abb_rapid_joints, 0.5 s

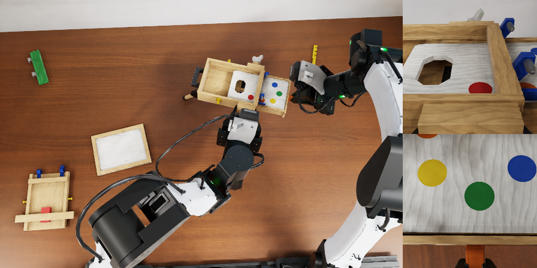R joints -11 114 95 -67 -39 -83, 405 -223 152, 18 60 -78, 96 -29 0, 9. L joints -54 115 50 57 -37 -5, 374 -92 149, 95 -28 -12, -28 -96 2, 44. Camera 27 32 896, 37 -2 -93, -5 -100 0
T_ROB_R: MoveAbsJ [-10.8,113.6,95.4,-67.3,-38.6,-83.3], vmax, fine, tool0;
T_ROB_R: g_MoveTo 8.6;
T_ROB_L: MoveAbsJ [-54.0,114.5,49.8,56.9,-37.4,-4.9], vmax, fine, tool0;
T_ROB_L: g_MoveTo 44.2;

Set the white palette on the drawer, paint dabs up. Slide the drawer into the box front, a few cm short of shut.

T_ROB_R: MoveAbsJ [-9.0,113.2,94.6,-65.1,-38.4,-80.9], vmax, fine, tool0;
T_ROB_R: g_MoveTo 0.0;
T_ROB_L: MoveAbsJ [-54.3,114.4,49.8,56.9,-37.2,-5.0], vmax, fine, tool0;
T_ROB_L: g_MoveTo 0.0;
